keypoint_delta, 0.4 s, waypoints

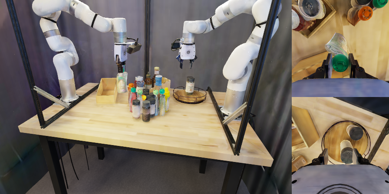R 287 278 1209, 0 100 -1, 99 0 13, 56. L -153 268 1076, 0 100 0, -28 0 -96, 30. Camera 502, 0 39 92, 100 0 0

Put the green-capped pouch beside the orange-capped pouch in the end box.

R410490419495500505505500499 L430480510520500529480500471
